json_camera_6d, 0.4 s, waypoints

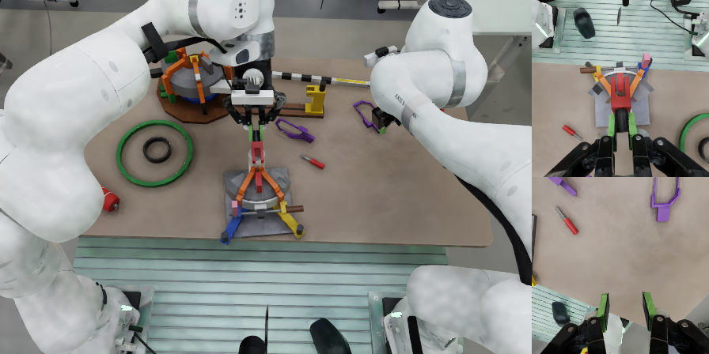R 289 -122 983, -1 44 90, 87 -44 23, 40. L -21 -93 914, 4 85 53, -100 8 -6, 17. Camera 1036, 1 -44 -90
{"right": {"position": [0.289, -0.122, 0.983], "rotation": [-0.494, -0.783, 0.378, 0.869, -0.439, 0.227], "gripper": 0.040}, "left": {"position": [-0.021, -0.093, 0.914], "rotation": [0.089, 0.520, -0.849, -0.995, 0.080, -0.056], "gripper": 0.017}}

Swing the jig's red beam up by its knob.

{"right": {"position": [0.289, -0.122, 0.983], "rotation": [-0.504, -0.778, 0.375, 0.864, -0.451, 0.226], "gripper": 0.040}, "left": {"position": [-0.023, -0.102, 0.926], "rotation": [0.078, 0.363, -0.929, -0.996, 0.075, -0.054], "gripper": 0.001}}
